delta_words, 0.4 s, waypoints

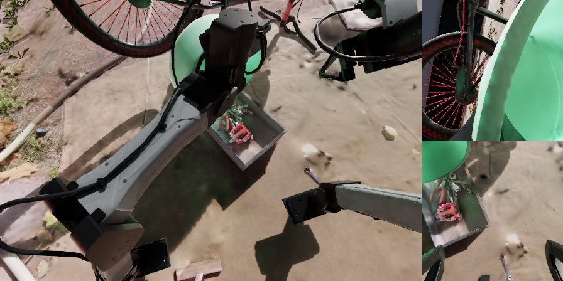R 273 266 278, -15 88 46, 95 0 30, 98. L -6 257 391, -13 16 98, 32 94 -11, 14. Camera 687, -7 92 38, 100 7 0

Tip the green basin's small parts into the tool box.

R right 0 L left 77 up 26 away 7 tipnear 5 ccw 10 tipright 23 close 14
